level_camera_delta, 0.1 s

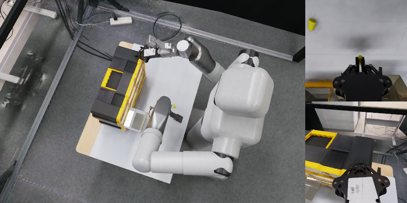R -88 1113 584, -95 31 5, 5 -1 100, 0. L 27 1398 320, -7 100 5, -31 3 -95, 5. Camera 1438, 0 96 28, 100 0 0

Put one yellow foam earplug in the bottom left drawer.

R501506500499500498500 L487450484500500504499
